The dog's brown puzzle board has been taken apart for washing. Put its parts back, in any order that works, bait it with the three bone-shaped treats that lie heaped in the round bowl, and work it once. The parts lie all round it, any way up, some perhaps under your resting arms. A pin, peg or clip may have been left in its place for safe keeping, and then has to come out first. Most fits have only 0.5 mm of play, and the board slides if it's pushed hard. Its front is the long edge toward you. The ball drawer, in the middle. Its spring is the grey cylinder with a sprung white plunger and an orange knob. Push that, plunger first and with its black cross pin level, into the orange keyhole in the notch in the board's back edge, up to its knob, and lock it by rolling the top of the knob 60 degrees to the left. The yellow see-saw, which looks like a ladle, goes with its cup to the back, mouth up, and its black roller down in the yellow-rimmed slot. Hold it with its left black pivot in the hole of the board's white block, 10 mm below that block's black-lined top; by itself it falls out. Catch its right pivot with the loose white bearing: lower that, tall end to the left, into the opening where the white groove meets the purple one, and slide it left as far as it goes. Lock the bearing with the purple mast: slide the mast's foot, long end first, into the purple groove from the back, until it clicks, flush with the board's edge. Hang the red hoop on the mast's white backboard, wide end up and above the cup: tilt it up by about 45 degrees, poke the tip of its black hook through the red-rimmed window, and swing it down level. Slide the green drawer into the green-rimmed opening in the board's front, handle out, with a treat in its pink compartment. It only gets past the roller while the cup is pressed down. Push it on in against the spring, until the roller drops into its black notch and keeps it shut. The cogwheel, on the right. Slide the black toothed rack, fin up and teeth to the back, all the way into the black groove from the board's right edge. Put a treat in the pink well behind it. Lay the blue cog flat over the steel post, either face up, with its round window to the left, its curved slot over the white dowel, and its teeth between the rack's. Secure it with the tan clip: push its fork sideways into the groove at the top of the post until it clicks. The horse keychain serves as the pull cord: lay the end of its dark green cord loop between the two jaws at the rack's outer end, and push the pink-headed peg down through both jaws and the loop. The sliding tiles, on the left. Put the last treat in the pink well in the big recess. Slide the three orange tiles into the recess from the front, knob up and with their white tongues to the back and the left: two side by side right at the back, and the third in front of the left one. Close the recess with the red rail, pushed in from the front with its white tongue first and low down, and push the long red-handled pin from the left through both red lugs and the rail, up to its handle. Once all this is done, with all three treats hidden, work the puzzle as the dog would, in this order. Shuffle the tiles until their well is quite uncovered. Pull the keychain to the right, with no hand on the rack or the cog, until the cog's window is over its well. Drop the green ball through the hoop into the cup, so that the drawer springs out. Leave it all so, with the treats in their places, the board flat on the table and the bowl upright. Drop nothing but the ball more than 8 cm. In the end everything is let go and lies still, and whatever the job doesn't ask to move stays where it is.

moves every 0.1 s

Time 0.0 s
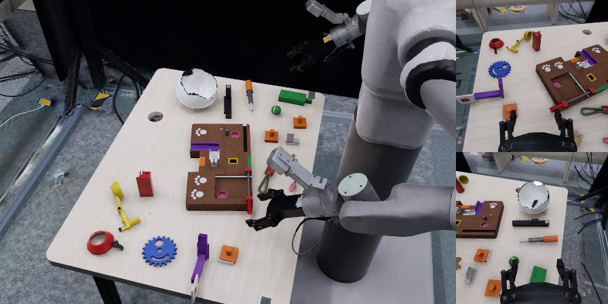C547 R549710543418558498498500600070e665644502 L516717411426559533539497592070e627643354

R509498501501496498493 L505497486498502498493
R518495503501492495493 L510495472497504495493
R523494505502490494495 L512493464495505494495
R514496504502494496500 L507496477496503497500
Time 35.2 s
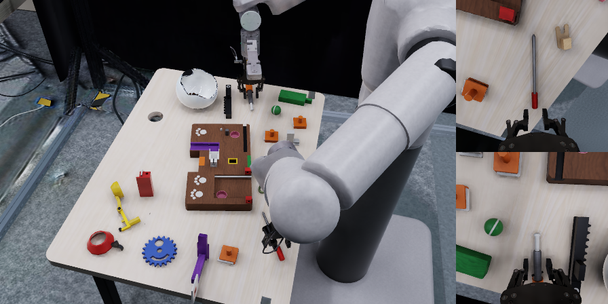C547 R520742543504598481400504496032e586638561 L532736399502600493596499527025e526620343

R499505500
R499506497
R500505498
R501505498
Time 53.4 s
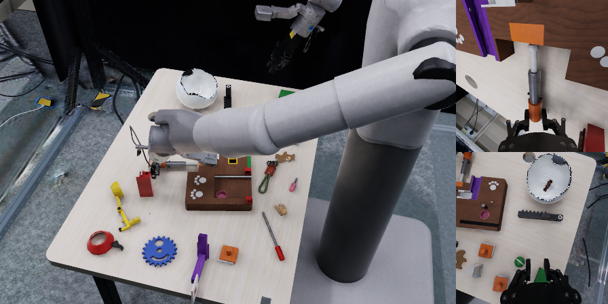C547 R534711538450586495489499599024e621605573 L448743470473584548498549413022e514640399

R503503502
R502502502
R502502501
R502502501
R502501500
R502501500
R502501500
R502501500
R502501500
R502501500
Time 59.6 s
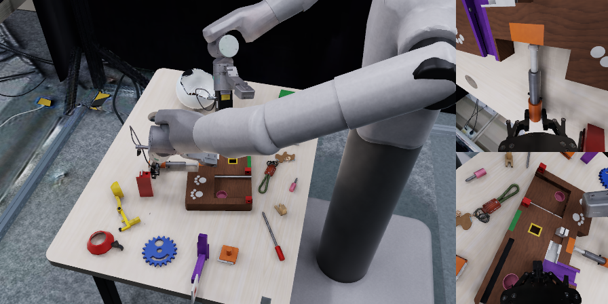C547 R499736485502582442410477464000e563643543 L448743470473584548498549413021e514640399

R500506501
R500506500
R502505499
R502504499
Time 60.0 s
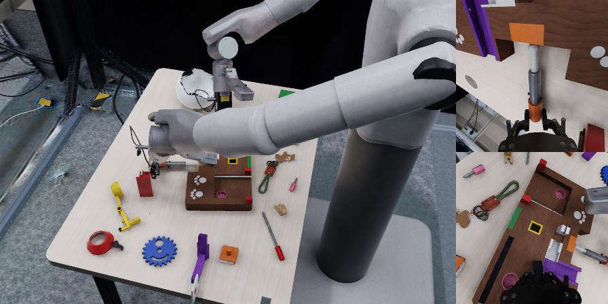C547 R498737485502582443410477464000e562643542 L448743470473584548499549413021e514640399

R502504499
R501504499
R501504499
R501504499
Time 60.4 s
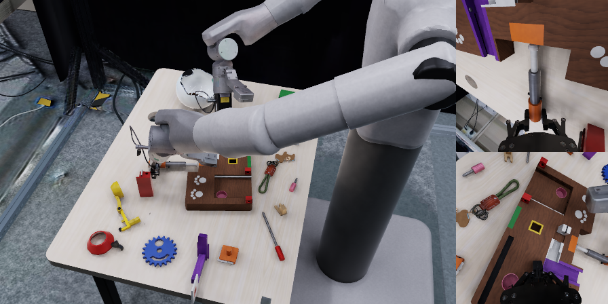C547 R498738485502582443410477464000e562644542 L448743470473584548499549413021e514640399

R502504499
R502505499
R502504499
R502503499
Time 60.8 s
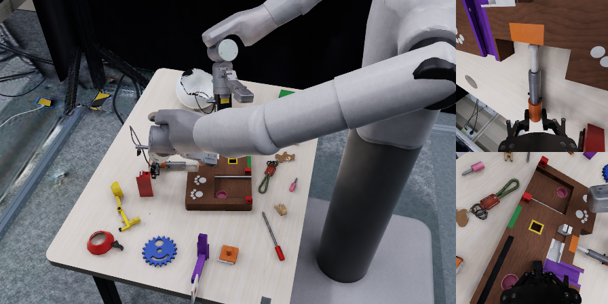C547 R498739485502582442410477463000e562644541 L448743470473584548499549413021e514640399

R502503499
R502503499
R502503499
R502503499
R502502499
R502503500
R503503500
R503503500
R502503500
R503503500
R503503500
R503503500 L503501500
R503503500 L505501501
R503503500 L506501501
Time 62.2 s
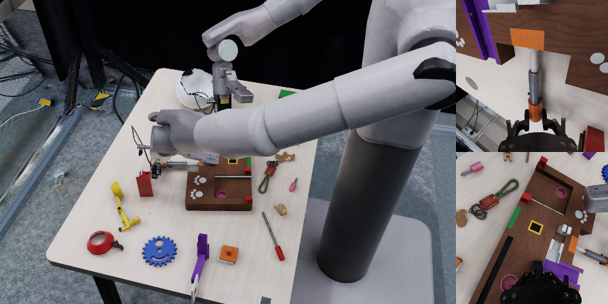C547 R498739485502582442410476464000e562644541 L449743471473584548498549413021e514640398

R503502500 L506500500
R503502500 L508499500
R503502500 L509499500
R502502501 L509499500
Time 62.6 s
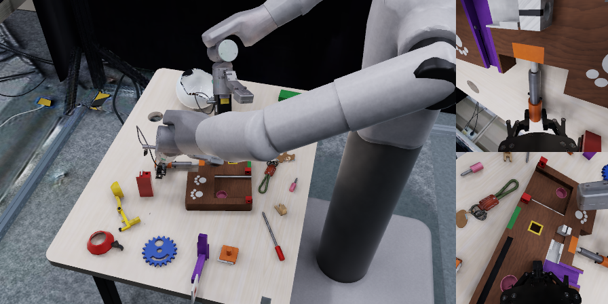C547 R498739485502582442410476464000e562644541 L452744471473584548498549413021e514640395

R502503501 L507499500
R502502501 L506499500
R502502501 L506499500
R502502501 L506499499
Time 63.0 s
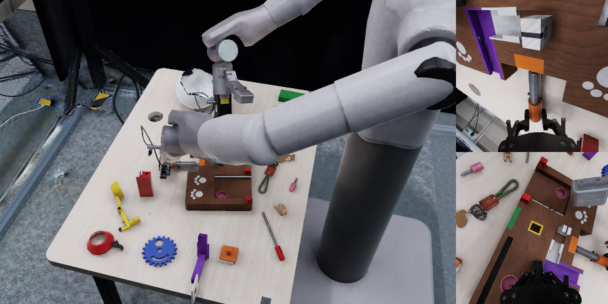C547 R498739485502582442410476463000e562644541 L455744471473584548498549413021e514639393

R502502501 L505499499
R502502501 L502499499
R502502501
R502502501
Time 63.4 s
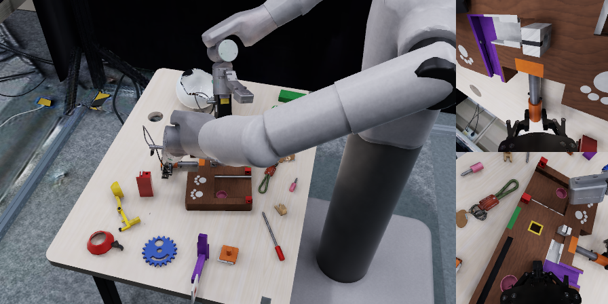C547 R498739485502582442410476463000e562644541 L456743470473584548498549413021e513639391

R502502501
R502502501
R502502501
R502502501
R502502501
R502502501
R502502501
R502502501
R502502501
R502502501
R502502501 L502500500500500502490
R502502501 L504499500500500504490
R502502501 L505500500
R502502501 L504500500
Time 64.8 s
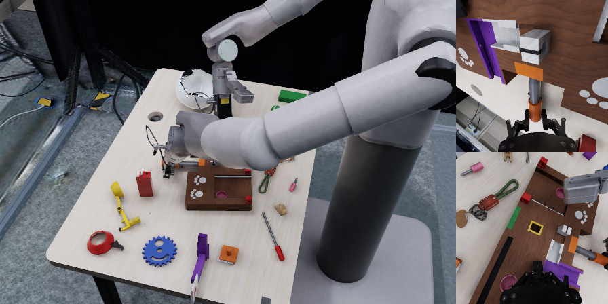C547 R498739485502582442410476463000e562644541 L457743470470583548497550413021e513639389

R502502501
R502502501 L500500499
R502502501
R502502501 L500500500
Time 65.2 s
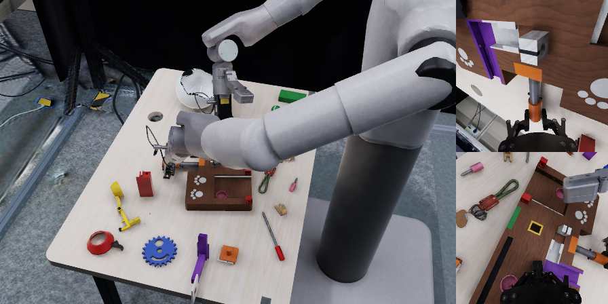C547 R498739485502582442410476463000e562644541 L457743470470583548497550413021e513639389

R502502501 L500500501
R502502501 L500500502
R502502501 L500500501500500499490
R502502501
R502502501 L500500499
R502502501
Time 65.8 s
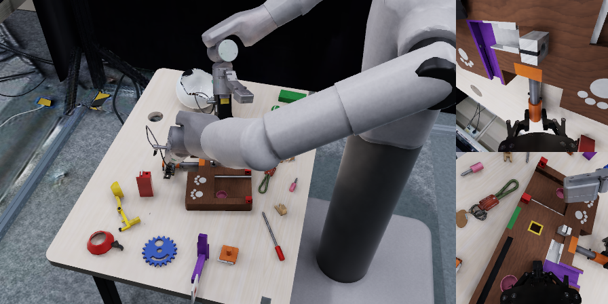C547 R498739485502582442410476463000e562644541 L457743470471583548498549413021e513639389

R502502501
R502502501 L500499501
R502502501 L500499502
R502502501 L500499502
R502502501
R502502501 L500500501
R502502501 L501500501500500499490
R502502501 L502500501
R502502501 L502501501
R502502501 L502501501501500499490
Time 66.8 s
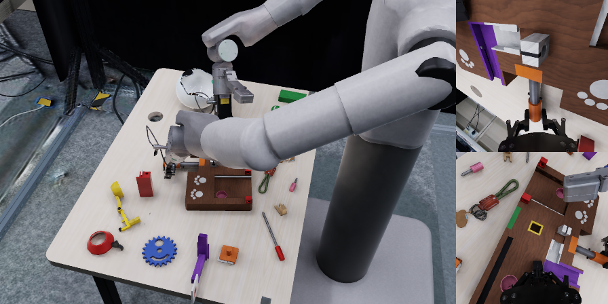C547 R498739485502582442410476463000e562644541 L458743470472583548498549413021e513639389

R502502501 L502501501
R502502501
R502502501
R502502501
R502502501
R502502501
R502502501
R502502501
R502502501
R502502501
R502502501
R502502501
R502502501
R502502501 L502500500500501500507
R502502501 L505500500
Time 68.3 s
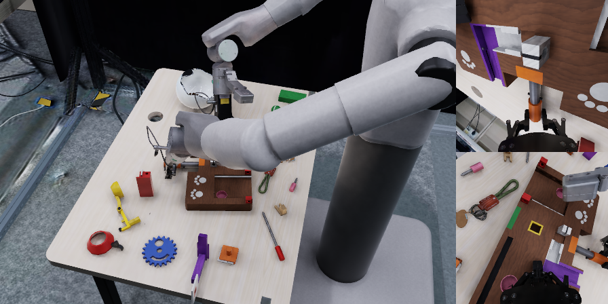C547 R498739485502582442410476463000e562644541 L458743470473583548498550413021e513639389

R502502501 L506500500
R502502501 L506500499
R502502501 L505500499
R502502501 L505500499
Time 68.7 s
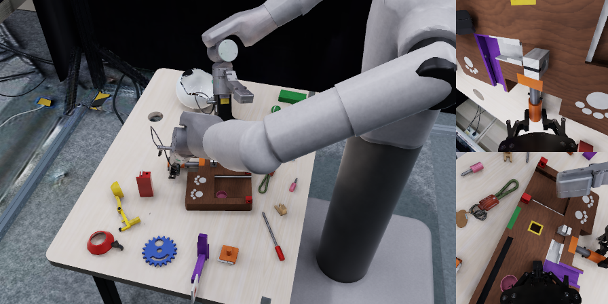C547 R498739485502582442410476463000e562644541 L461743471473583549498550414022e513639387

R502502501 L505500499
R502502501 L506500499
R502502501 L506500499
R502502501 L505500499
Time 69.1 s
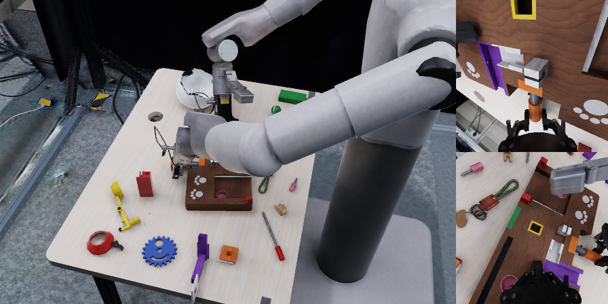C547 R498739485502582442410476463000e562644541 L463743471473583549498550414022e513639386

R502502501 L505499499
R502502501 L505499499
R502502501 L505500500
R502502501 L505500500
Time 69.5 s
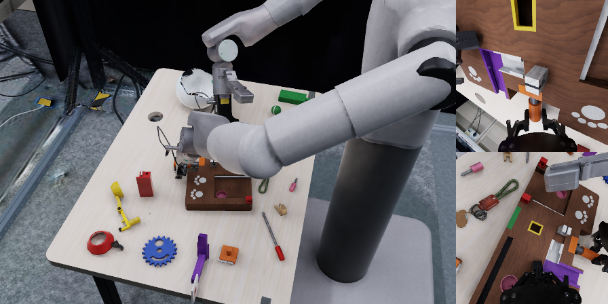C547 R498739485502582442410476463000e562644541 L465743470473583549498550414022e513639385

R502502501 L506500499
R502502501 L507500499
R502502501 L503499500
R502502501 L501499500
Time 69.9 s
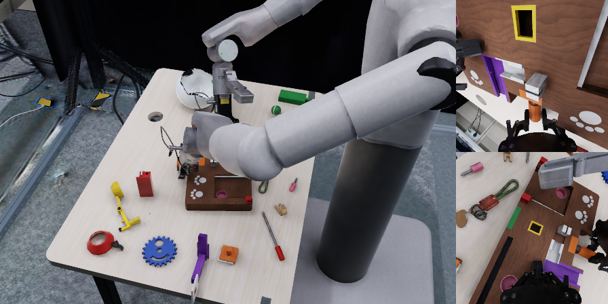C547 R498739485502582442410476463000e562644541 L467743470473583549498550414022e514638384

R502502501
R502502501
R502502501
R502502501
R502502501
R502502501
R502502501
R502502501
R502502501
R502502501
R502502501
R502502501 L499500500500499500514
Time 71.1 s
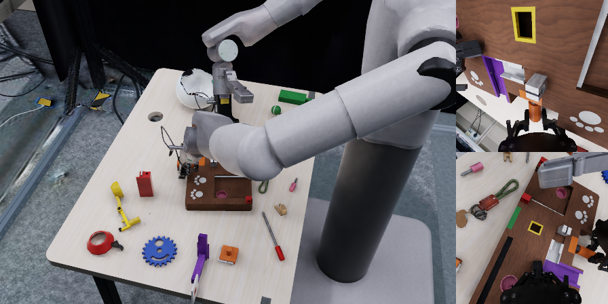C547 R498739485502582442410476463000e562644541 L468743470473583549498550413023e514638384

R502502501 L499500500500499500506
R502502501
R502502501
R502502501
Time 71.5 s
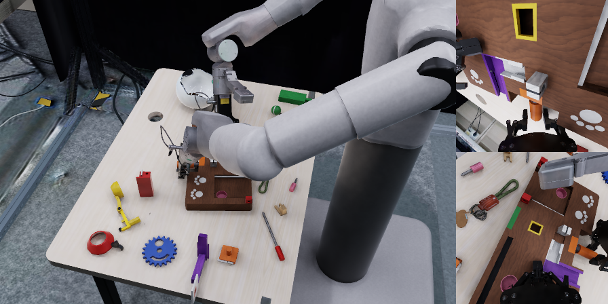C547 R498739485502582442410476463000e562644541 L467743470473583548498550413028e513638385

R502502501
R502502501
R502502501
R502502501
R502502501
R502502501
R502502501
R502502501
R502502501
R502502501
R502502501
R502502501
R502502501
R502502501
R502502501
R502502501 L498500500496503495500
R502502501 L497499500493506489500
R502502501 L494498500491507487500
R502502501 L491497500491506488500
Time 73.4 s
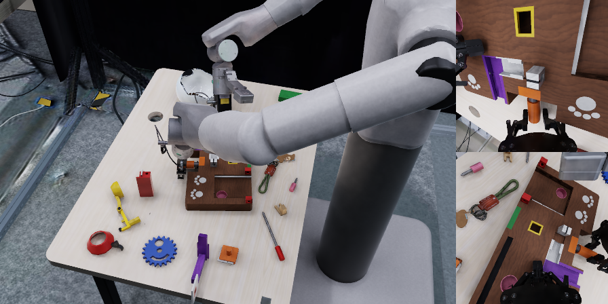C547 R498739485502582442410476463000e562644541 L468744470491591541499541409027e512637391

R502502501 L491497501495503494500
R502502501 L494498501
R502502501
R502502501
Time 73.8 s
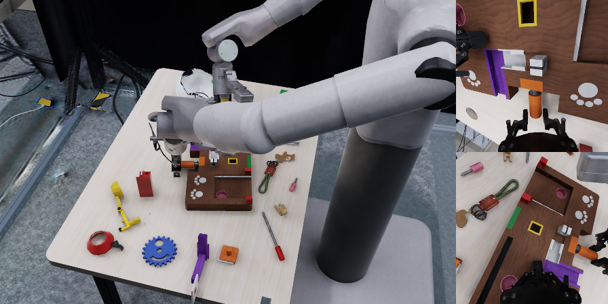C547 R498739485502582442410476463000e562644541 L466743470494592539499539408027e512637397

R502502501
R502502501
R502502501
R502502501
R502502501
R502502501
R502502501
R502502501
R502502501
R502502501 L499501501
R502502501 L499503502
R502502501 L500503502500500500495
R502502501 L501502501500500500495
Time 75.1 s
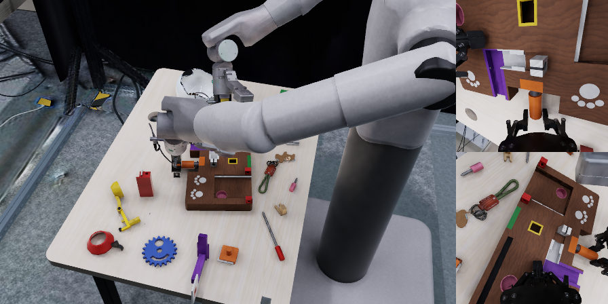C547 R498739485502582442410476463000e562644541 L466744470494592539499539408025e513637398

R502502501 L500500500500500500494
R502502501 L500500500500500500494
R502502501 L500500500500500500494
R502502501 L500500500500500500495
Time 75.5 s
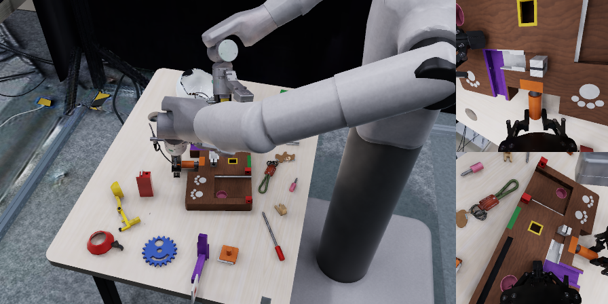C547 R498739485502582442410476463000e562644541 L466744470494592539499539408022e513637398

R502502501 L500500500500500500495
R502502501 L500500500500500500507
R502502501
R502502501
R502502501
R502502501
R502502501
R502502501
R502502501
R502502501
R502502501
R502502501
R502502501
R502502501
R502502501 L501500500496500500500
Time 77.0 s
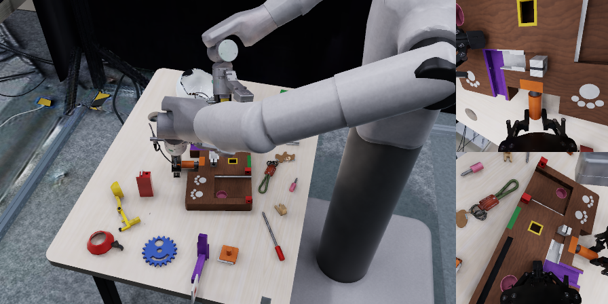C547 R498739485502582442410476463000e562644541 L466744470494592538499538407022e513637398

R502502501 L502500500492500500500
R502502501 L502500501499501500500
R502502501 L501500501507500500500
R502502501 L502500500510499500500
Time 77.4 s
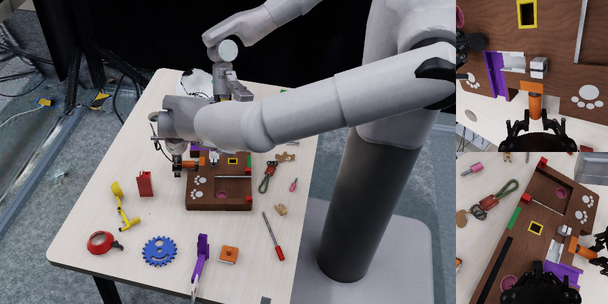C547 R498739485502582442410476463000e562644541 L466744470494592539498539408022e512637397

R502502501 L503500500510500500500
R502502501 L503500500502500500500
R502502501 L503501499493500500500
R502502501 L505500501494501500500
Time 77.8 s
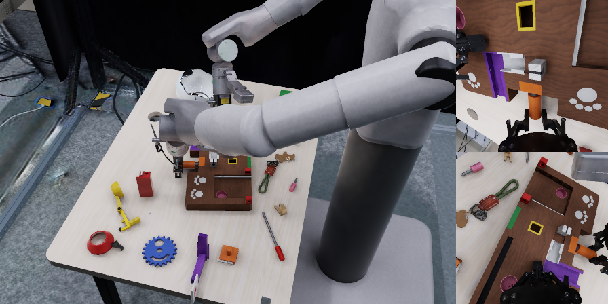C547 R498739485502582442410476463000e562644541 L467744470493592539498539408022e512637395

R502502501 L507500501
R502502501 L505500500
R502502501 L504500500
R502502501 L504500500
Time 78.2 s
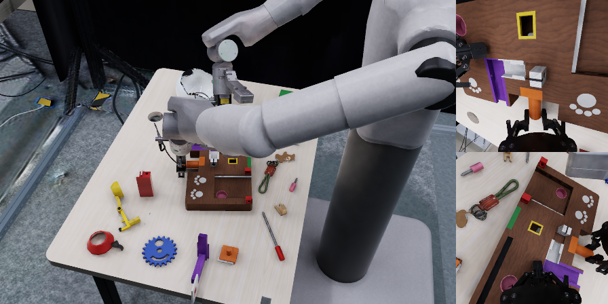C547 R498739485502582442410476463000e562644541 L469744470494592539498539408022e512637394

R502502501 L503500500
R502502501
R502502501
R502502501
R502502501
R502502501
R502502501
R502502501
R502502501
R502502501
R502502501
R502502501
R502502501
R502502501 L500500501500500500490
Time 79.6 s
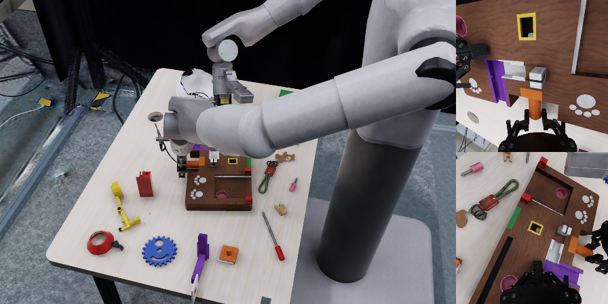C547 R498739485502582442410476463000e562644541 L469744470493592539498539408022e512636394

R502502501
R502502501 L500500501505500499490
R502502501 L500500501511500499490
R502502501 L500500500513500500490
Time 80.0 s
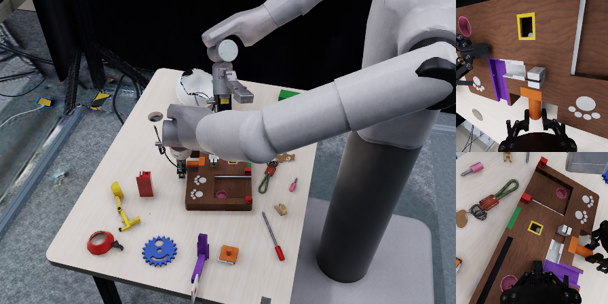C547 R498739485502582442410476463000e562644541 L469744470494588547498547412022e513637391

R502502501 L500500500513499500490
R502502501 L500500500513499500490
R502502501 L500500500513500500490
R502502501 L500501500508500500490
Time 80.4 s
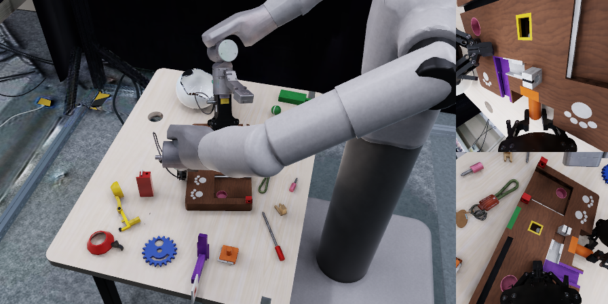C547 R498739485502582442410476463000e562644541 L469744470494579562498562421022e514640386

R502502501
R502502501 L500500500500500500514
R502502501 L500500500500500500508
R502502501 L500500500500500500505
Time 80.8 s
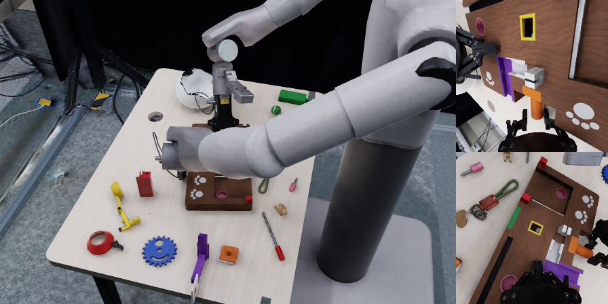C547 R498739485502582442410476463000e562644541 L469743471494577563499563422029e514640386

R502502501 L500503498
R502502501 L500503498
R502502501 L500502498
R502502501 L500502498
R502502501 L500502498
R502502501 L499502498
R502502501 L499502498
R502502501 L499502498
R502502501 L499502498
R502502501 L499502498
R502502501 L499502498
R502502501 L499502498
R502502501 L499502498
R502502501 L499502498
R502502501 L499502498
R502502501 L499502498
R502502501 L497501498
R502502501 L495500497
R502502501 L495500497
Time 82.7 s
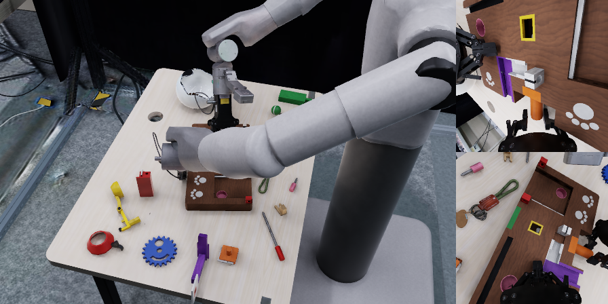C547 R498739485502582442410476463000e562644541 L470743471495577563499563422028e514640387

R502502501 L495500497494500501510
R502502501 L495500497488500501510
R502502501 L496500497484500501512
R502502501 L496500496484499501508
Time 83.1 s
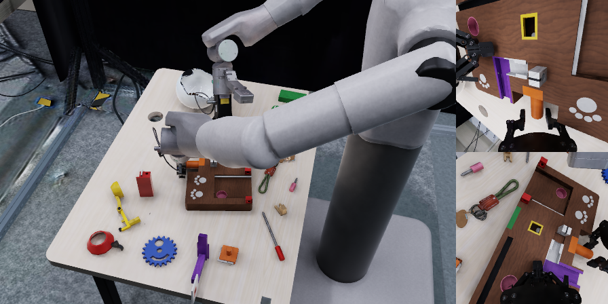C547 R498739485502582442410476463000e562644541 L469743471495587550499550413039e513638390

R502502501 L497500498485500501505
R502502501 L497500499485500501500
R502502501 L496499500486500502500
R502502501 L495497502486500502500
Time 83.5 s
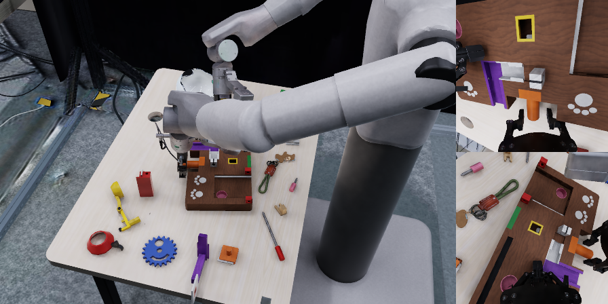C547 R498739485502582442410476463000e562644541 L470744470495595532498532405042e512636397

R502502501 L497497503487500501500
R502502501 L499498505487500501500
R502502501 L499499503492500501500
R502502501 L498498504498500501473
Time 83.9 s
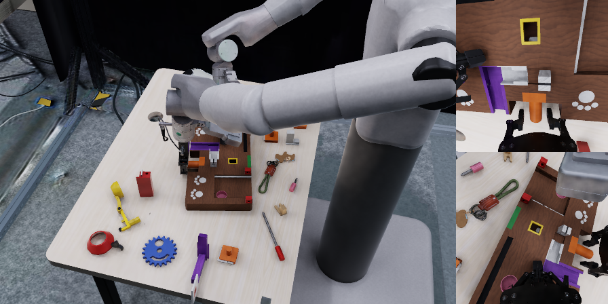C547 R498739485502582442410476463000e562644541 L470744470494599515498515401038e514636407

R502502501 L496499500500499501473
R502502501 L496498500500499501481
R502502501 L496498500500499501493
R502502501 L497498500500499501493
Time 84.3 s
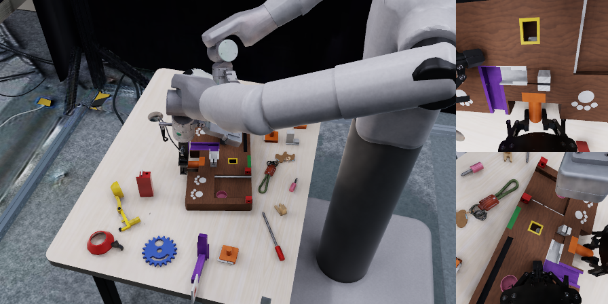C547 R498739485502582442410476463000e562644541 L470744470494599515498515401022e514636408

R502502501 L497498500500500500493
R502502501 L497498501
R502502501 L496498501
R502502501 L496498500
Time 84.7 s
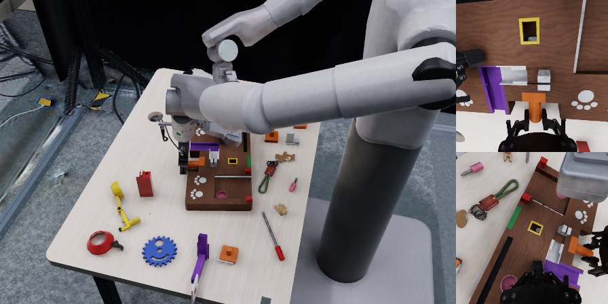C547 R498739485502582442410476463000e562644541 L470744470495599515497515401022e514636408

R502502501 L496498500
R502502501 L497498500
R502502501 L497498500
R502502501 L496498500
R502502501 L496498500
R502502501 L496498500
R502502501 L496498500
R502502501 L496498500
R502502501 L497498500
R502502501 L497499500
R502502501 L497499501507499501490
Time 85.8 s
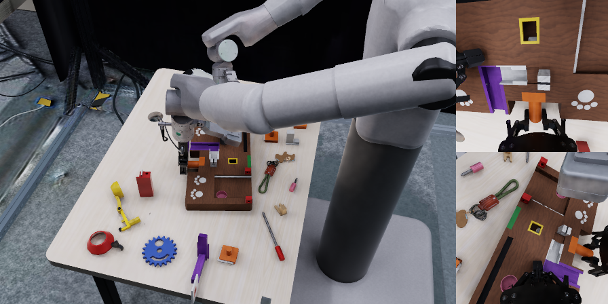C547 R498739485502582442410476463000e562644541 L470744470495598516497516401022e514636407

R502502501 L497499501513499501490
R502502501 L498498499515499500490
R502502501 L498498499515499500490
R502502501 L498499499515499500490
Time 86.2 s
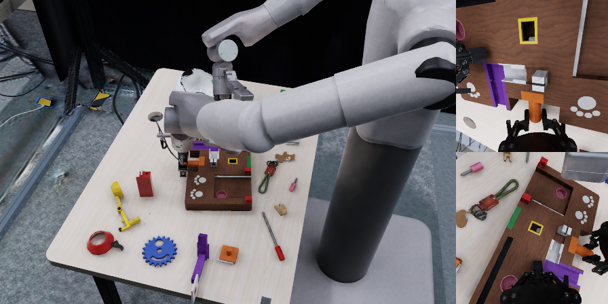C547 R498739485502582442410476464000e562644541 L470744471495593536498536407022e512636396

R502502501 L498499499514499500490
R502502501 L498499499514499500490
R502502501 L498499499514499500490
R502502501 L498499499515499500490
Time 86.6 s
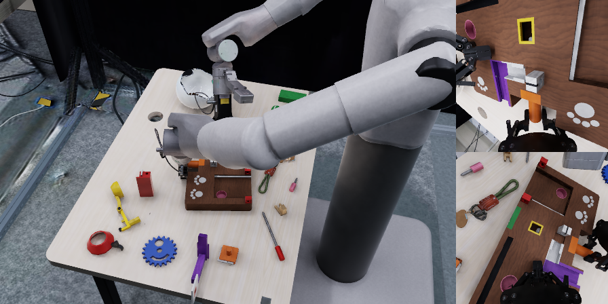C547 R498739485502582442410476464000e562644541 L470744471495584554498554416022e513639389

R502502501 L498499499515499500490
R502502501 L498499499509499500490
R502502501 L497500499
R502502501 L498500500500499501514
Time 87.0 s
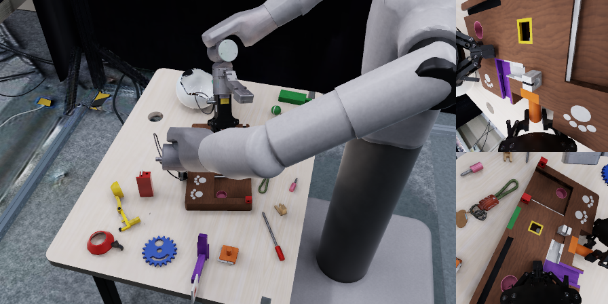C547 R498739485502582442410476464000e562644541 L470744471495578563498563422023e514641386

R502502501 L498500500500499501508
R502502501 L498500500500499501505
R502502501 L498502498
R502502501 L498502498
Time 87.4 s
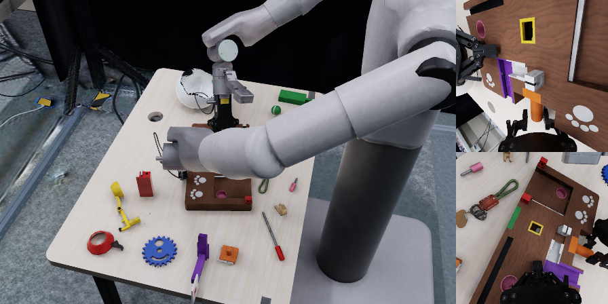C547 R498739485502582442410476464000e562644541 L470743471495577563499563422028e514640386

R502502501 L498502498
R502502501 L498502498
R502502501 L498502498
R502502501 L498502498
R502502501 L498502498
R502502501 L498502498
R502502501 L498502498
R502502501 L498502498
R502502501 L498502498
R502502501 L498502498
R502502501 L498502498
R502502501 L498502498
R502502501 L498502498
R502502501 L498502498
R502502501 L496501497
R502502501 L494500496
R502502501 L494500497
R502502501 L496500498494500500510
R502502501 L499500500488500500510
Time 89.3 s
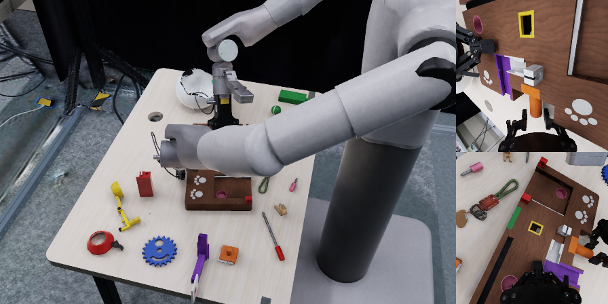C547 R498739485502582442410476464000e562644541 L468743470494581559499559419033e514639387

R502502501 L500500500485501501512
R502502501 L501501499485501501507
R502502501 L501500500485501500500
R502502501 L501500501485500500500
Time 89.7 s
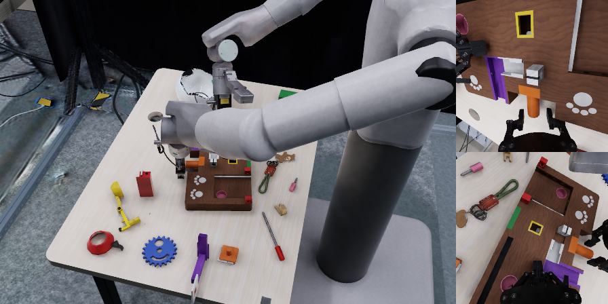C547 R498739485502582442410476464000e562644541 L469744469494592539499539408042e512637394

R502502501 L500499503486500500500
R502502501 L499498505487501501500
R502502501 L501499504487501501500
R502502501 L504501504487500500500
